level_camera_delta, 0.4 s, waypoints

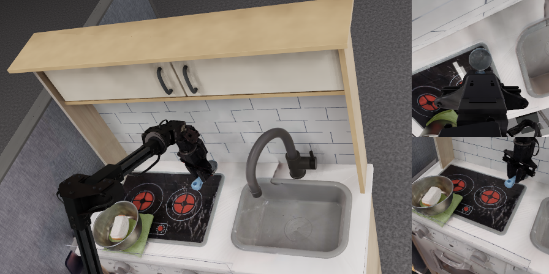R -285 828 679, 0 100 -1, 78 0 -62, 17. Camera 957, -23 70 67, 95 31 0

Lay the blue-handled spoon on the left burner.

R374498508503499500483
